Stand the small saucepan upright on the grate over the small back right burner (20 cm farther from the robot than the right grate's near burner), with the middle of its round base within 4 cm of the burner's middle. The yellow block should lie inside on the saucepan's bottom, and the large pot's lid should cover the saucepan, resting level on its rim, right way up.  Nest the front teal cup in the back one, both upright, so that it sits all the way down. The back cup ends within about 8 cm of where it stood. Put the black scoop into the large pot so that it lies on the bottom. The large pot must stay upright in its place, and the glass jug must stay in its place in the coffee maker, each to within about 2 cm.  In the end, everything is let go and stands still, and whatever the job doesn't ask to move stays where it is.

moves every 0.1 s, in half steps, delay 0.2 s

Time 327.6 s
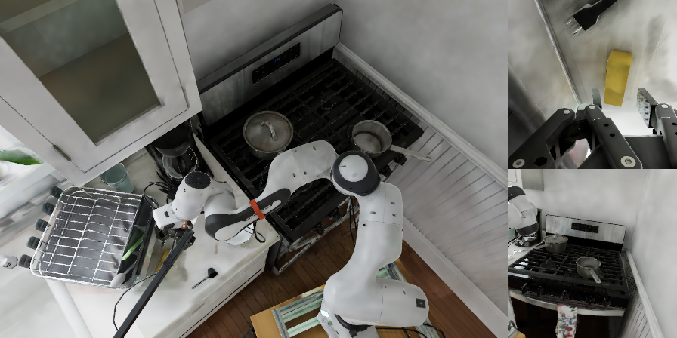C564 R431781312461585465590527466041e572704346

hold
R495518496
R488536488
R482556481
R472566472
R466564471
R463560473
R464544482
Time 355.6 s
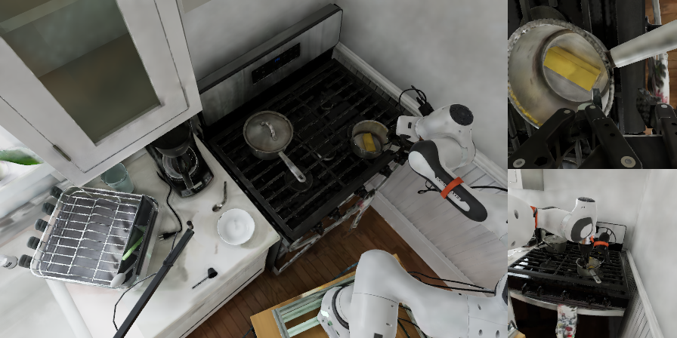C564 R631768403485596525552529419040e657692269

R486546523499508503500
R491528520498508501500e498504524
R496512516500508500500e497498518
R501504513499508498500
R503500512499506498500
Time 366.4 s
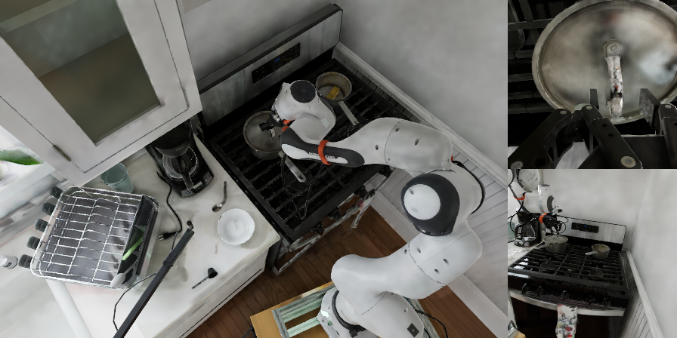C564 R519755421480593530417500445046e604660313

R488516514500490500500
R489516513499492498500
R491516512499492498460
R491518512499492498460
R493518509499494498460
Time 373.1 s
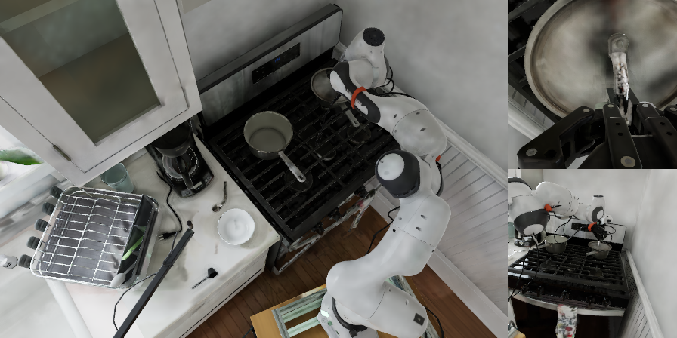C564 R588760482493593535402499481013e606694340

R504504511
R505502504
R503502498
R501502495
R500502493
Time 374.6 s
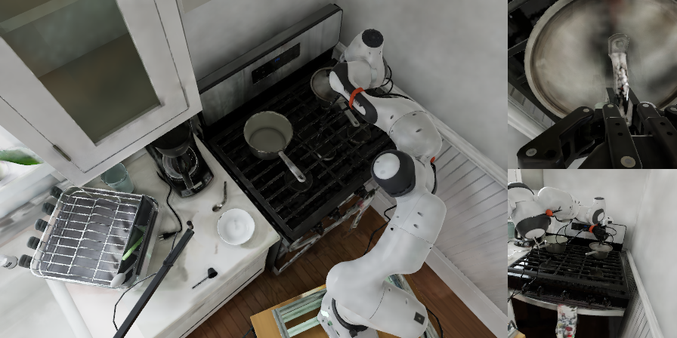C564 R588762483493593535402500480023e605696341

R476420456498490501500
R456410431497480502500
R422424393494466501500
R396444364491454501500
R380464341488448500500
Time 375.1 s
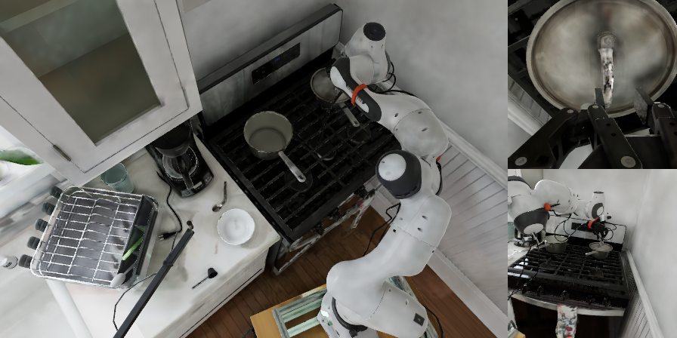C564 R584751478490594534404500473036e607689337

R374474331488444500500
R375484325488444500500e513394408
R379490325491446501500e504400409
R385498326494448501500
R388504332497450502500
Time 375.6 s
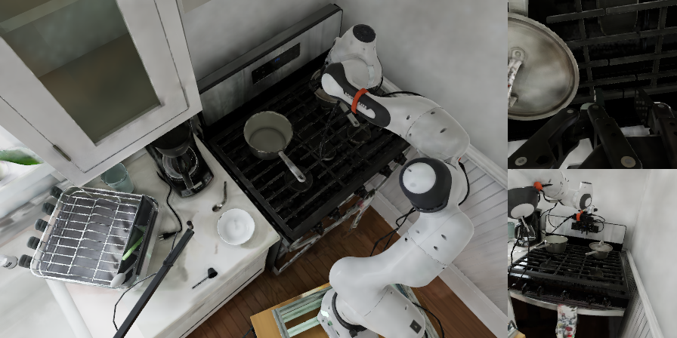C564 R559745452479596520419495442036e612674325

R390514335499450503505
R390520339500452504505
R391526344501454509505
R390528347502454511500e497456441
R392530350503456512511e497462448
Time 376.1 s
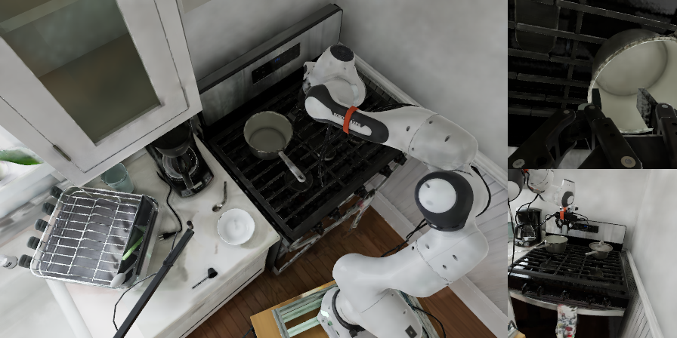C564 R536748421474596507443490418041e613664314

R393532352504458511510
R398534352504458511507
R398536352504458511500
R399536350505458513500
R399534350504460514500
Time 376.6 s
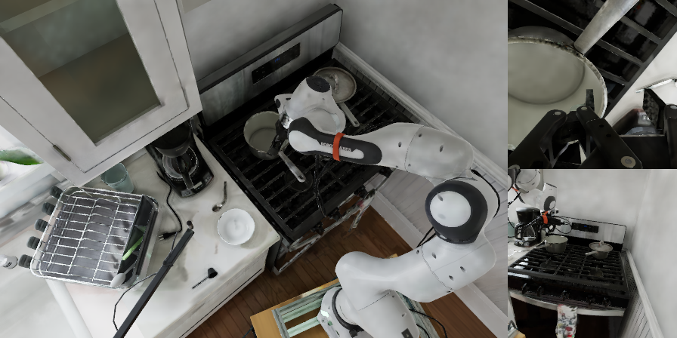C564 R516757391470595495470486406053e614661309

R403532348505460516500
R403530348505458516500
R402528347506458518500
R401528345506458518500
R401528345506458518500
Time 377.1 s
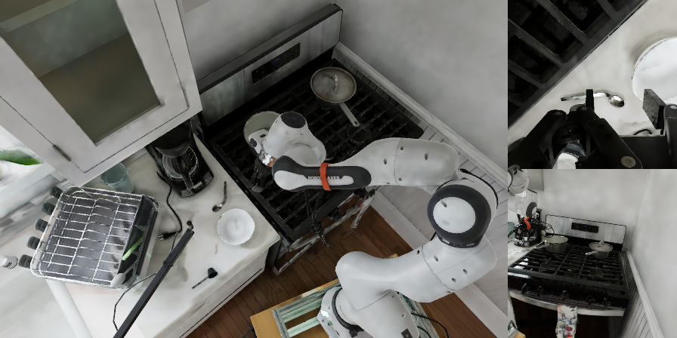C564 R500766360470594486498485401053e612660309

R402528344506458518500
R404528343506458518500
R406530342506458518500
R411532346505458516500
R416534352505460516500
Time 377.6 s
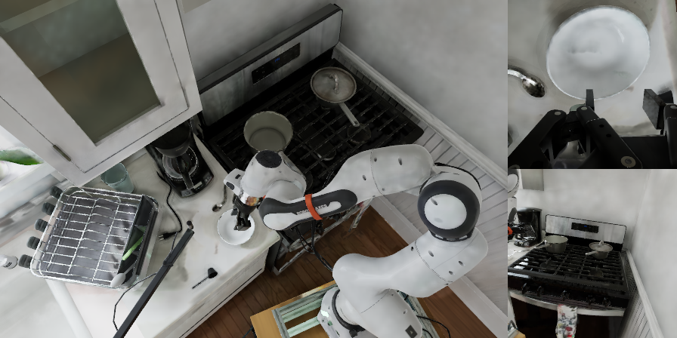C564 R485775327471593478527486405053e604660314

R425530375505466513500
R434524397507472512500
R446516432507480512500
R457508458507486512500
R468502486506494510500
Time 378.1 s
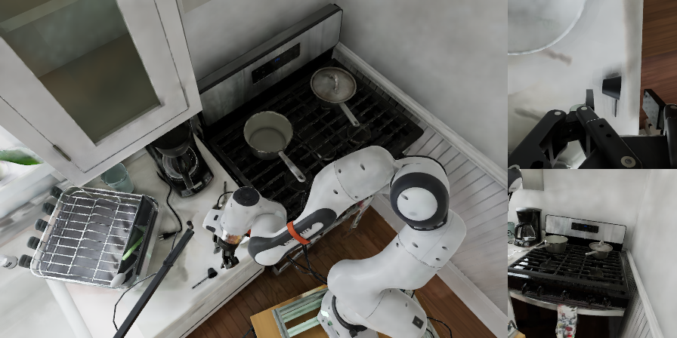C564 R474782300474592471549487414053e592661319

R476496503506498510500
R478492511505500509500
R479490512503500510500
R479490512503502510500
R478490511503502510500
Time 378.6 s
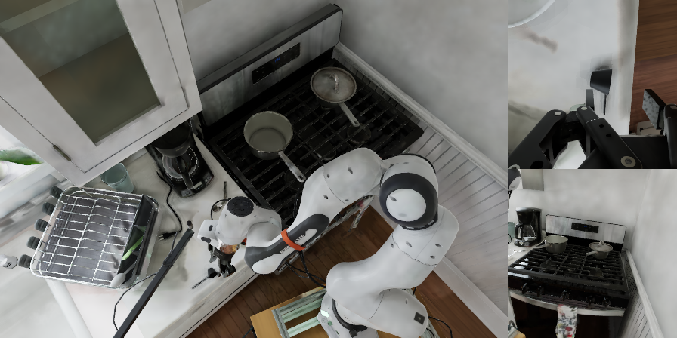C564 R473783296474592471552488416053e587660319

R482492509504502507500
R490496506
R495498503
hold
hold
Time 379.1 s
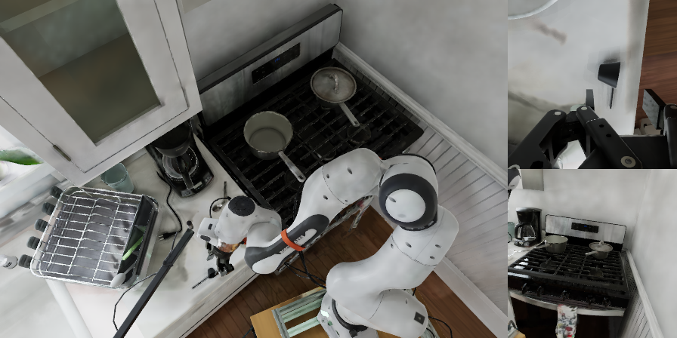C564 R470782298470592473552491415053e586660319

hold
hold
hold
R496518493
R492536491
R489558486
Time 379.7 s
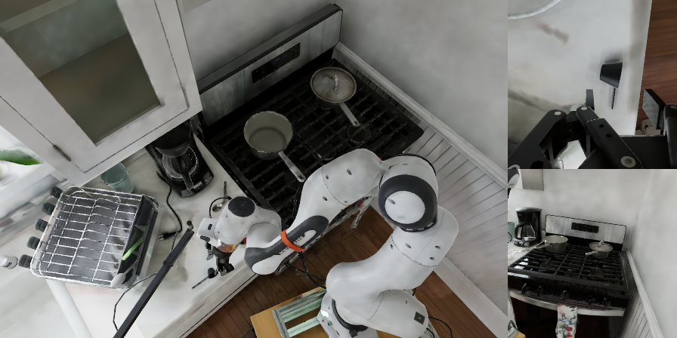C564 R470782298470592473552492415053e584660319

R485570483
R486566488
R485558490502498499500
R486540497
R490528499
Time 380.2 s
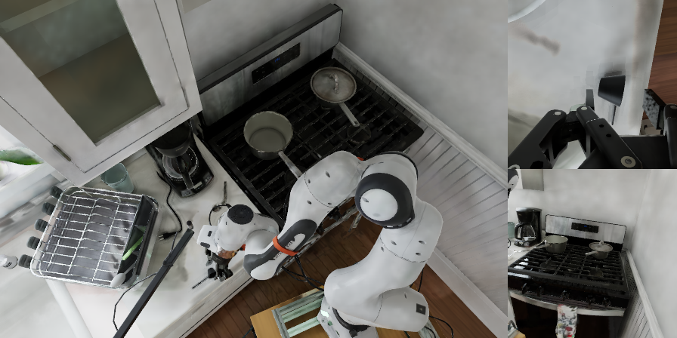C564 R468794295470591472553491416053e575661320

R494516501
R498510501
R500506500
R499504498
R501504497
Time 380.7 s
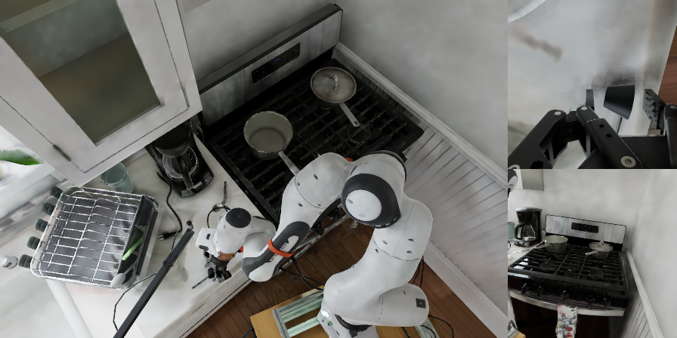C564 R467797295470591473554492416053e570663321

R500504496
R500504496499502498460
R500504496499502498460
R499502498499502498460
R499500498497502499461
R504480502497500499471
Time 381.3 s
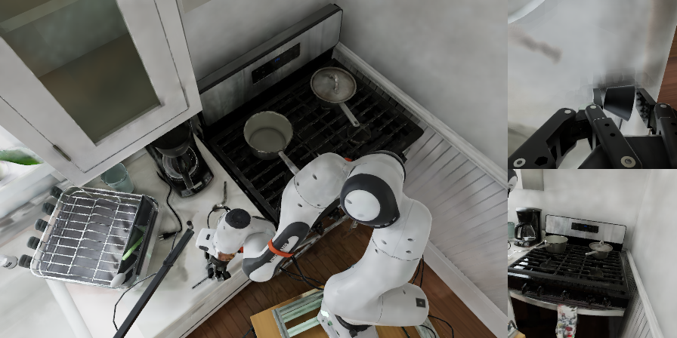C564 R467797295470592473553492415030e570663321

R510460506499500498472
R514454508499500498473
R516456507497500499475
R516472500497500499475
R516486493496498498475
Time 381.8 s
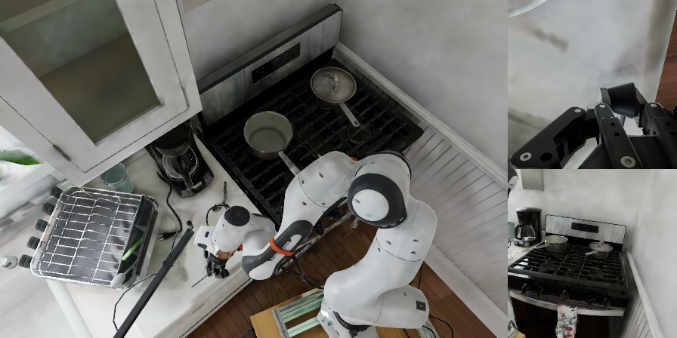C564 R466792297470592474552493415026e573662321

R515494486
R514496485
R512496486
R513496487
R511496491
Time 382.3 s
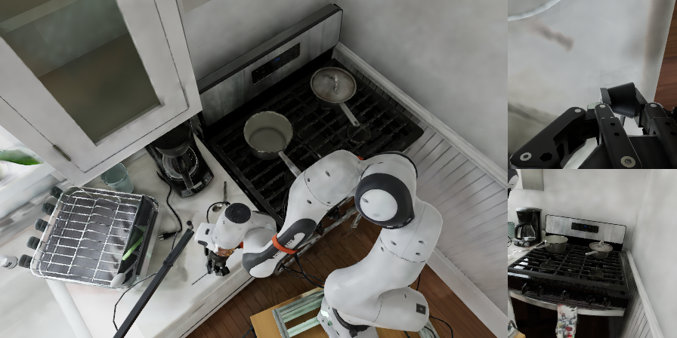C564 R467790297470592474552493415026e576661320

R509498495
R503500498
hold
hold
hold
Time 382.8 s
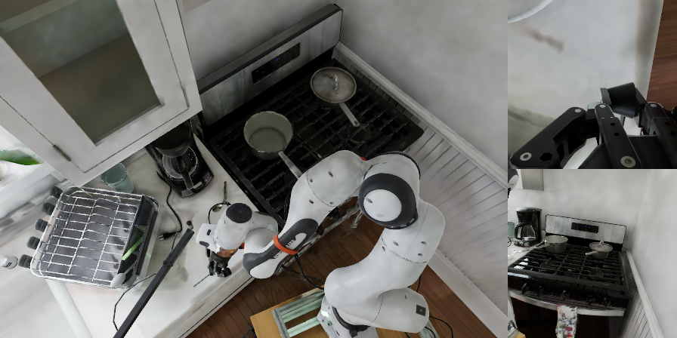C564 R469790296471592473553491415026e578661320

hold
R498488524
R501478548502502499490
R502456597501504497490
R503440633
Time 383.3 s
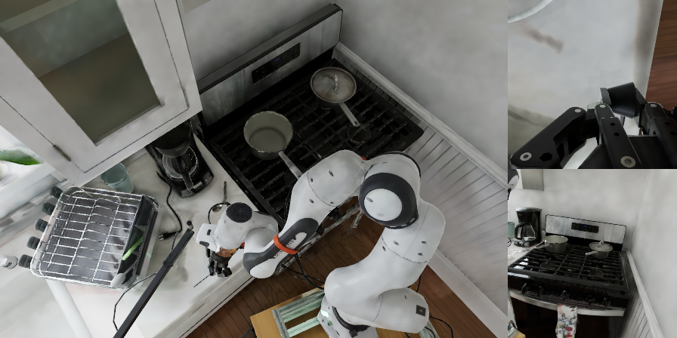C564 R469789297471592472553491416026e580661320

R504426663501504497490
R506420674498504497490
R512420677498504497490
R516420675498506497490
R525424671500506496490
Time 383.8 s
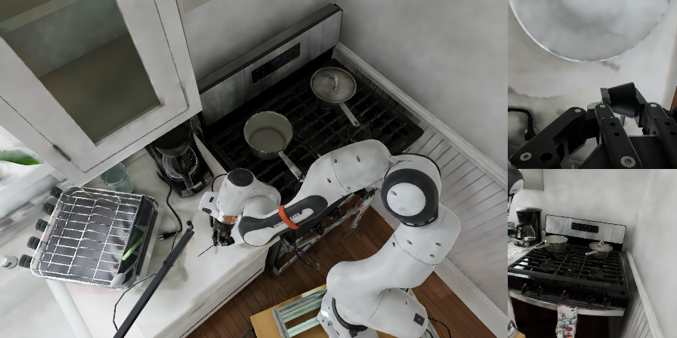C564 R473778326474593474550490414025e592663322

R532428672500506496490
R541432671501506497490
R550434673501508497490
R563444672501510497490e508512509
R573452673501510497490e502512511
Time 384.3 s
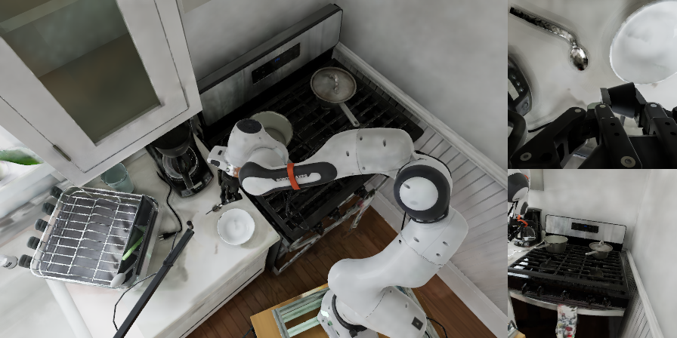C564 R481764358475594476547490412025e599666323

R585458670502512496490
R593462668502512496490
R598466665502512496490
R600470664502514496490
R600478664502514496490
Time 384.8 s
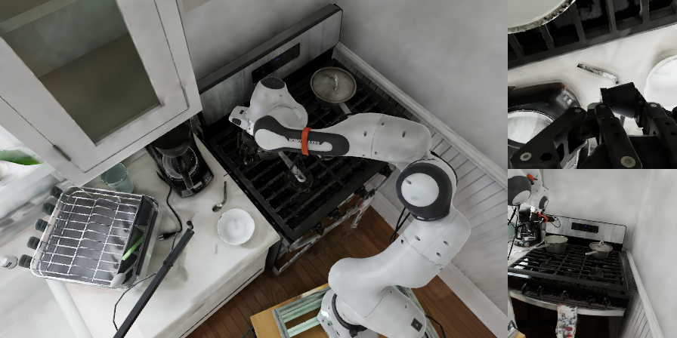C564 R498756389474594479540490409025e602669325

R597486663502514496490
R583514646506512494490
R568540630508510493490e473544544
R543578591507506491490
R523604563507504491490
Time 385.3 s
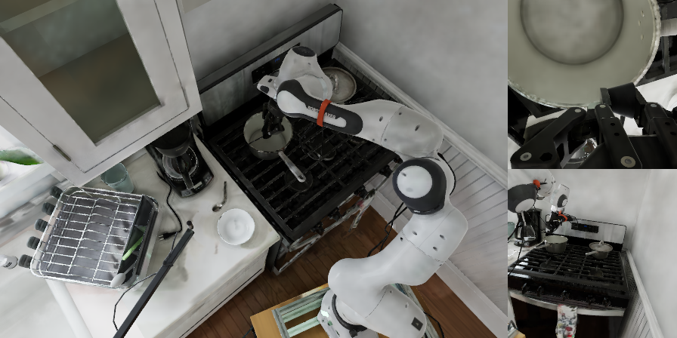C564 R518754415472595483533492406025e604674329

R507620543506502494490
R498626532506502494490
R498612527507502496490
R497598523509502495490
R499572522509502495490
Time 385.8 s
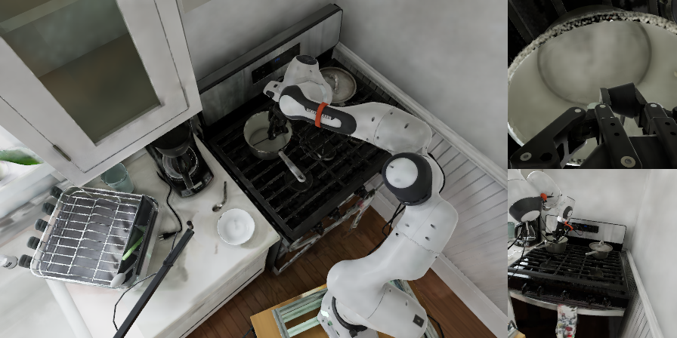C564 R521774420474595482532491406025e603682335

R502550520508502493490
R501530518508502493490
R501516518508502493490
R501512518508502493490
R501510518508502493490
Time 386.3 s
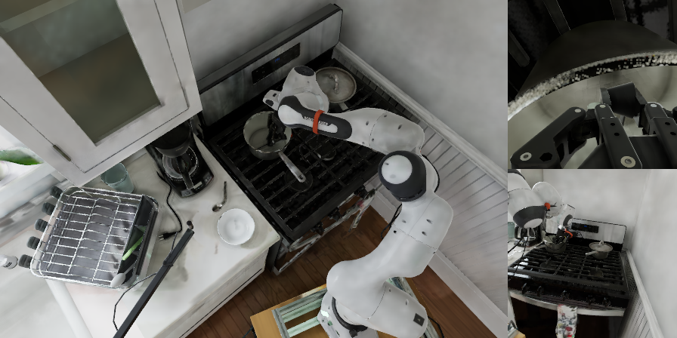C564 R520782421473595481532491406026e603687337

R501510518508502493490
R501510518508502493490
R502508515508502493490
R503504512506504494490
R505500509504504495490
R508498505
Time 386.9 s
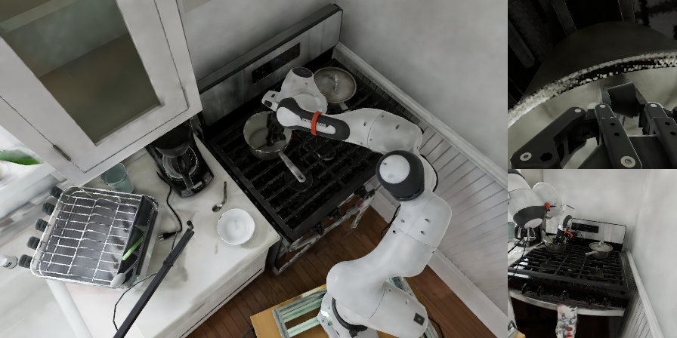C564 R519784422474595484532493406025e602687338

R508498502
R507498500
hold
hold
hold
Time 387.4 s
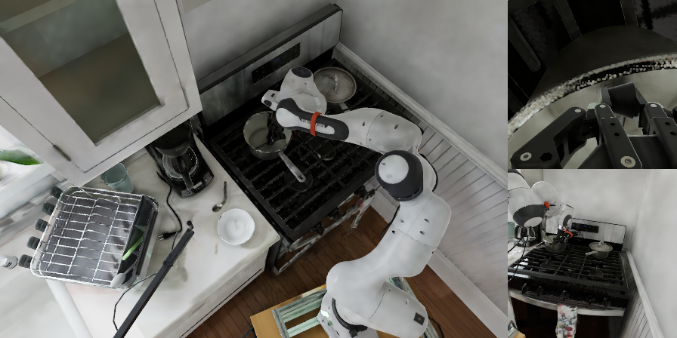C564 R521784423476596486530494405025e601686338

R498500497
R498500497
R498500497
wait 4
R501500497498500501517
R501500497498500501517
R501478497498500501517
R501456497498500501510
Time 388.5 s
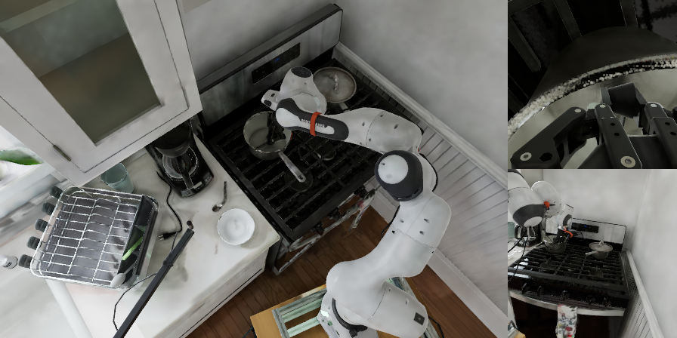C564 R520784423476596486530494405033e601686337

R500412496
R500374493
R509344476
R518332459
R529342439
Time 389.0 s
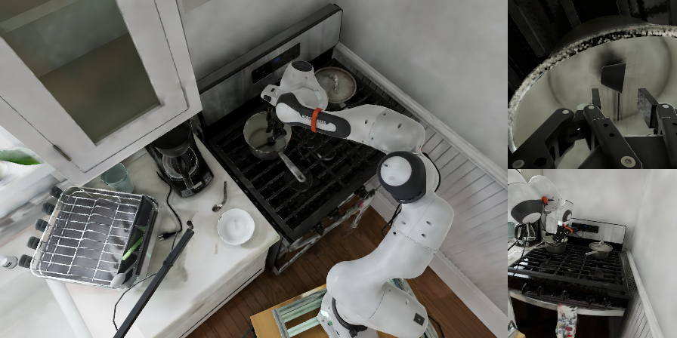C564 R520771423476596487531494405042e602680333

R536360420
R537392417e520412409
R536414420e513422413
R529440439
R522456452
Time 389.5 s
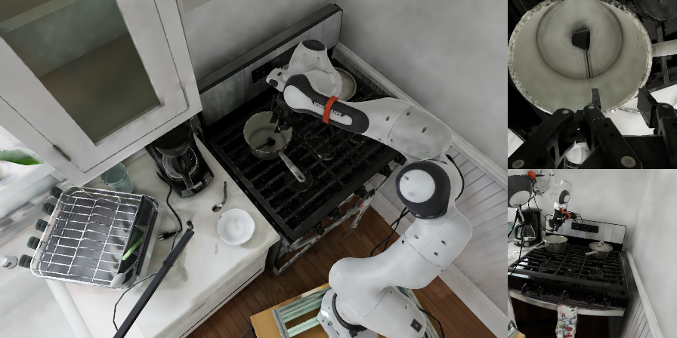C564 R524745413475596486529494404042e604667322

R515472470498494501500
R509480480499494503500
R504484488499494505500
R502484492499494505500
R501482495500494507500
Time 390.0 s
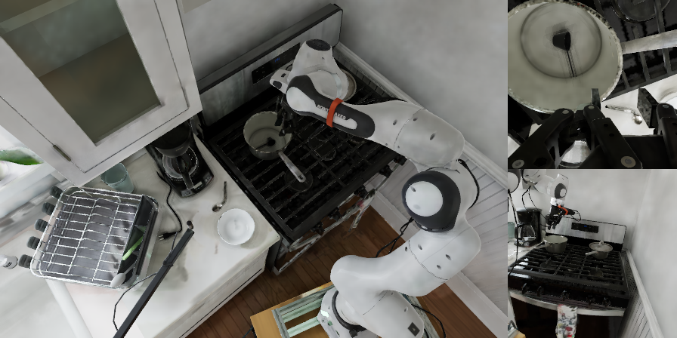C564 R527742407478597486528493404042e605661316

R500480496500494507500
R502482496500494504500
R502488496
R501494497
hold
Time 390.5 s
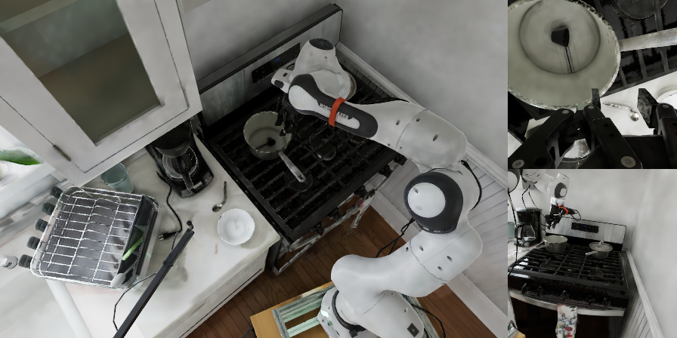C564 R527740407476596486530493405042e605661315

hold
hold
hold
hold
hold
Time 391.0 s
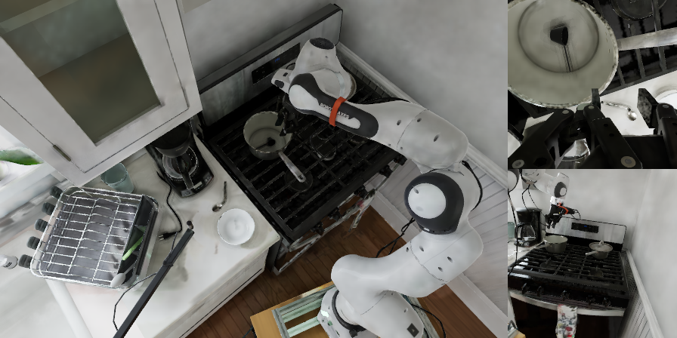C564 R527740406476596485531493405042e605661314

hold
hold
hold
hold
hold
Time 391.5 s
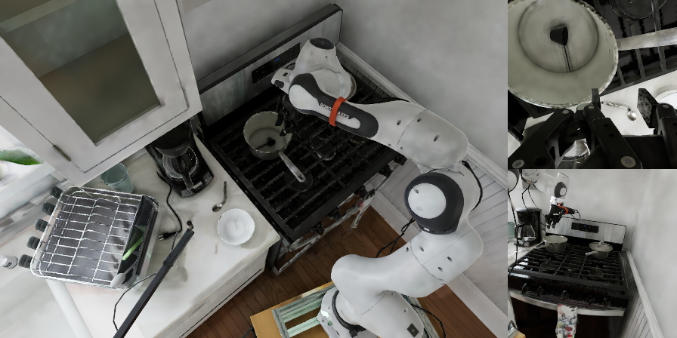C564 R527740406476596485531493405042e605661314

hold
hold
hold
hold
hold
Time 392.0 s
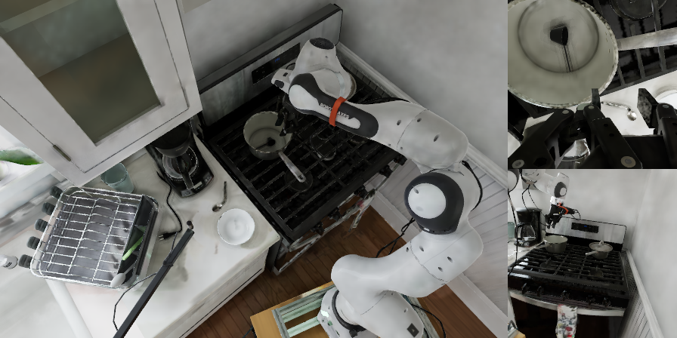C564 R527740406476596485531493405042e605661314

done
